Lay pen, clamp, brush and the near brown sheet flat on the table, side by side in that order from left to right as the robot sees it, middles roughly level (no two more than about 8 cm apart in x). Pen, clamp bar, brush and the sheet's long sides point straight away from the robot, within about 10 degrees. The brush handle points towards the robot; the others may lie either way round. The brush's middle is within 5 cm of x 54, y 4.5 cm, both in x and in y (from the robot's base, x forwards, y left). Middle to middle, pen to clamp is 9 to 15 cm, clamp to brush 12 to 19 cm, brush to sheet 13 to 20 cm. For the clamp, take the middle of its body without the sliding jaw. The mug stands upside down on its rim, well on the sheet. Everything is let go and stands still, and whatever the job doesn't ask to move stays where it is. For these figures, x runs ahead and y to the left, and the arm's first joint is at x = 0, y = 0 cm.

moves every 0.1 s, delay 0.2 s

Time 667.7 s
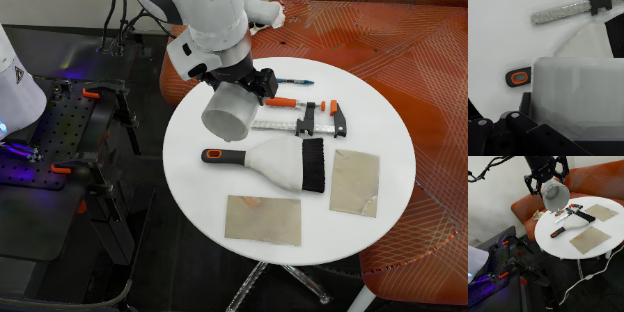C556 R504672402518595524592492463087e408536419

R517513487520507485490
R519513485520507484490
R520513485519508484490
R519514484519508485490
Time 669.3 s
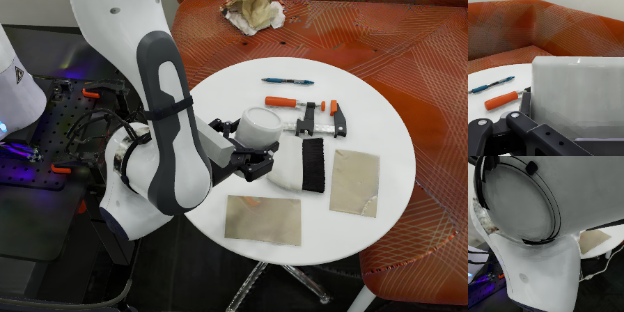C556 R516685393571517569570496429087e444568397

R506529468514503488490
R503531464511501489490
R502530464510500489490
R503524471508499491490
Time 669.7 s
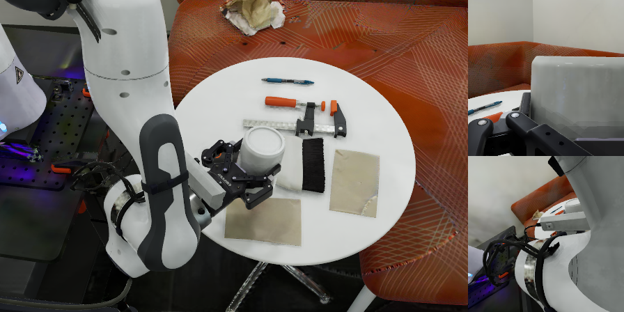C556 R517691385574494567567501426087e449586384

R502527474507499492490
R501528478507499493490
R501527481506498494490
R501526487505499496490
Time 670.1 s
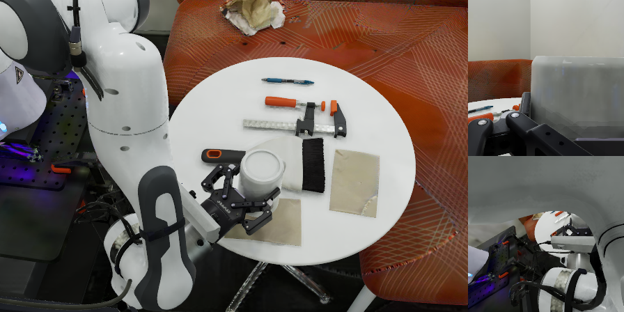C556 R517697376573482566567499426087e449600375

R501525491504499498490e493535487
R501522495504499500490e494527490
R501517497503499501490
R500516498503499501490
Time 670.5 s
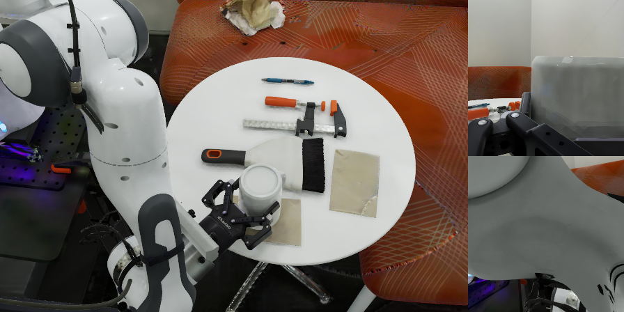C556 R517703372572477566567498426087e447611371

R499515499
R499516500
R499517500502499502490
R499515500502499502490
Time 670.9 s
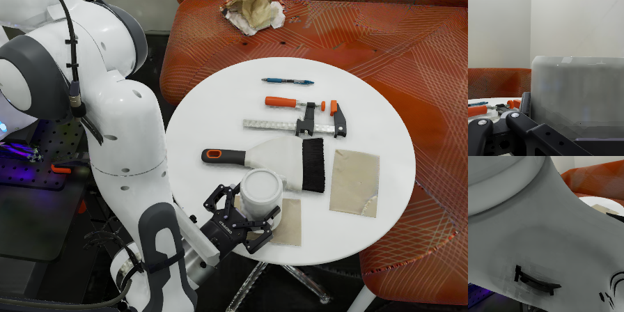C556 R518705372571475566567498426087e446615370

R499512500502499502490
R499510500502500503490
R499508499502500503490
R498507499502500503490
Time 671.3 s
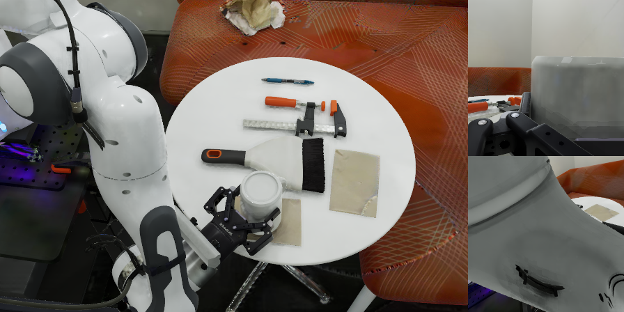C556 R518707372571475566568498426087e446617369

R499507499
R499506499
R500504500
R501502500
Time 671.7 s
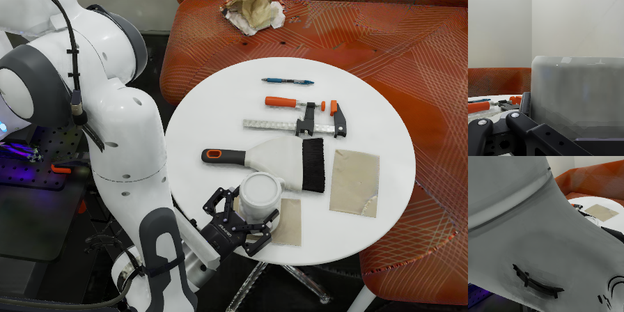C556 R517709372571475566568500427087e446618369

hold
hold
hold
hold
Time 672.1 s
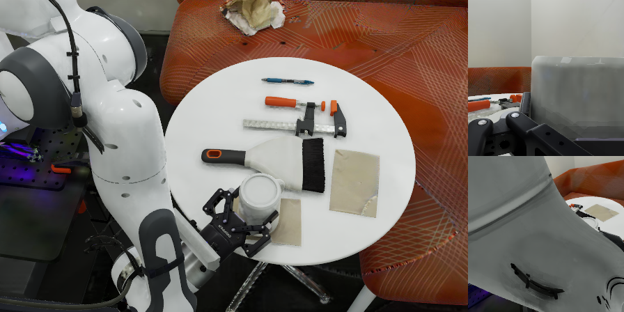C556 R517709372571476566568501427087e445619369

hold
hold
R500500500500500500514
hold
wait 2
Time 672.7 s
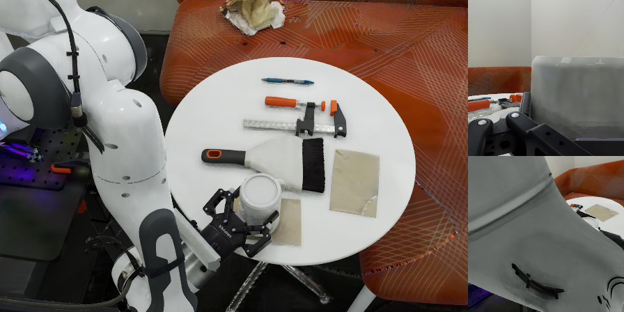C556 R517709371571476566568501427088e445619369

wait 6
R493500495
R486500489
R477501481
R471501476
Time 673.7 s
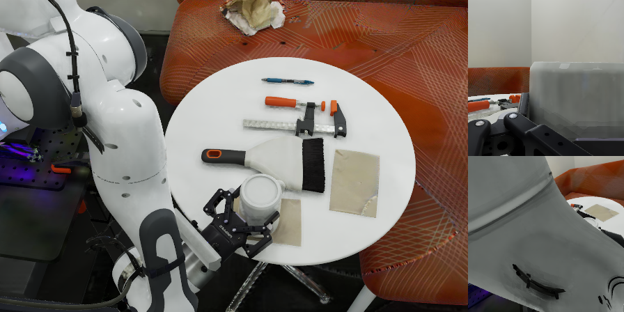C556 R517709371571475566568501427089e445619369

R474502480
R476503483
R479504489
R481505492
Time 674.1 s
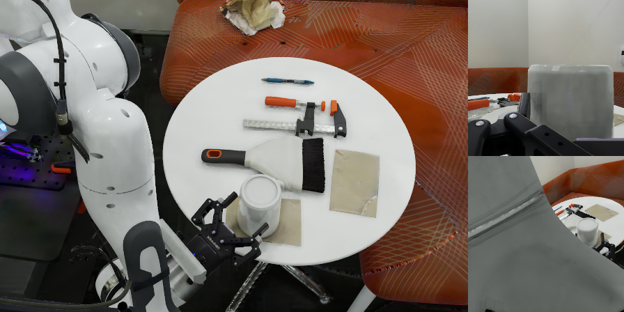C556 R511708364572475564567501425089e443619366

R483505494e492505491
R487505497e493505492
R489504496
R492503496
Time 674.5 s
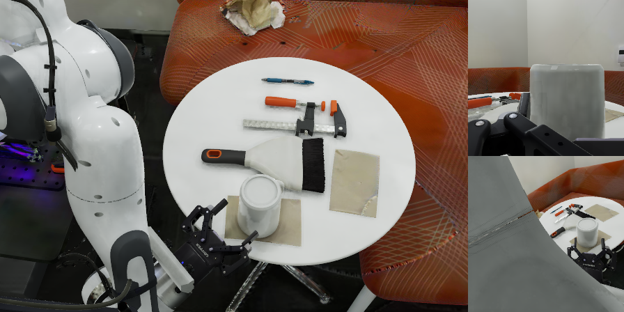C556 R506708360573476564567502425089e441619363

R493503497
R492503497
R491503497499498498500
R491504497499498499500
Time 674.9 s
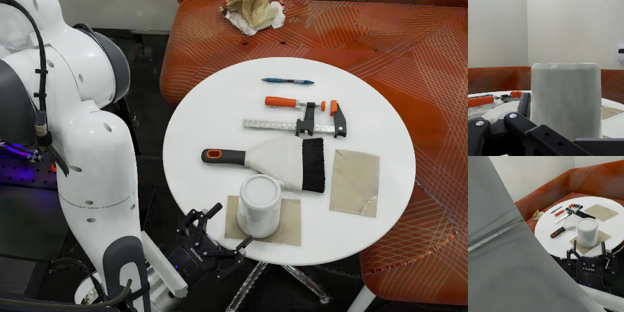C556 R504708358573476564566502425089e439619361

R493504499499498499500
R494505501498497499500
R496505503498497499500
R496505503498497499500
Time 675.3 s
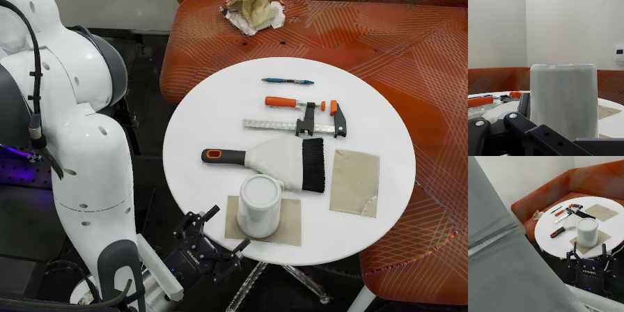C556 R503708356573476564566502425089e438619360

R496505503498497499500
R496505503498497499500
R497505503499498499500
R498504502
R498503502
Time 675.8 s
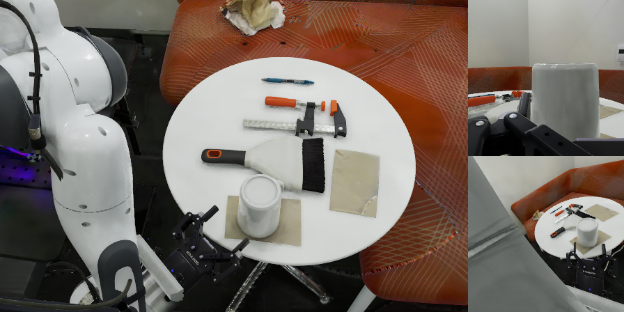C556 R502708357572476565567502426089e438619360

R499502502
hold
hold
hold
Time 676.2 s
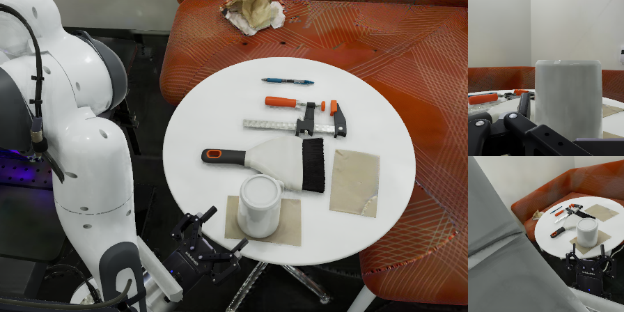C556 R502710357572475565568501426089e438621360

hold
hold
hold
hold
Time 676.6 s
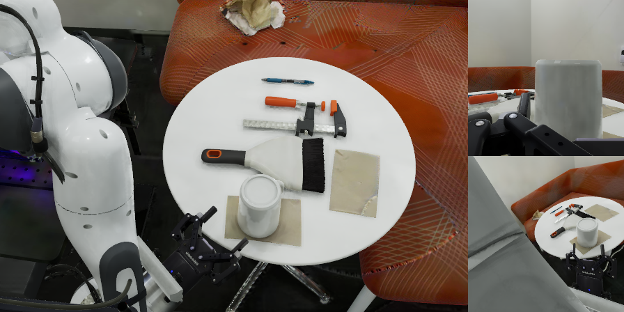C556 R502710357571475565568501426089e438621360

hold
hold
hold
hold
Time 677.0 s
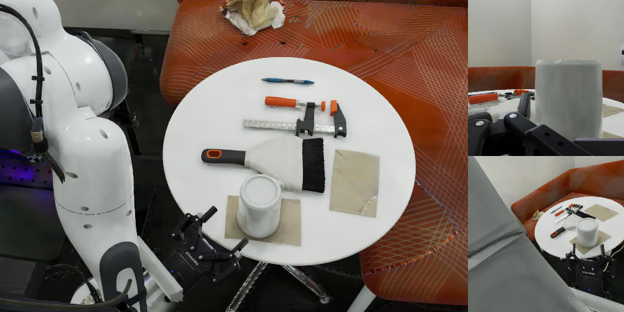C556 R502710357571475566568501426089e438621360

hold
hold
hold
hold
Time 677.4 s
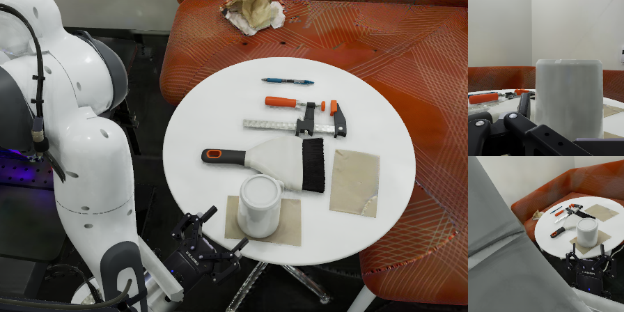C556 R502710357571476566568501427089e438621361

done
